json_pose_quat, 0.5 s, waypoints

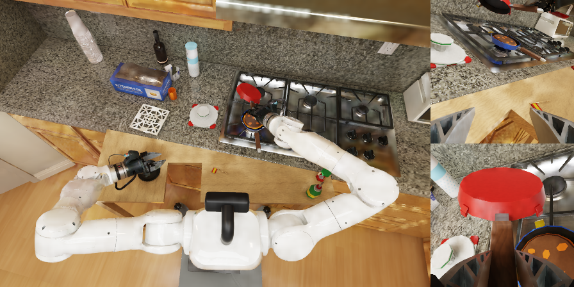R 553 -131 192, 76 29 -58, 3 -91 -42, 22. L 328 288 126, 48 -83 -29, -76 -56 32, 48. Camera -111 20 1102, 47 3 -88, 3 -100 -1
{"right": {"position": [0.553, -0.131, 0.192], "rotation": [0.202, -0.884, 0.079, -0.413], "gripper": 0.022}, "left": {"position": [0.328, 0.288, 0.126], "rotation": [0.380, 0.755, -0.276, 0.457], "gripper": 0.048}}

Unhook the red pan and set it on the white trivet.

{"right": {"position": [0.541, -0.122, 0.188], "rotation": [0.300, -0.835, 0.126, -0.444], "gripper": 0.001}, "left": {"position": [0.350, 0.219, 0.156], "rotation": [0.448, 0.743, -0.170, 0.467], "gripper": 0.050}}
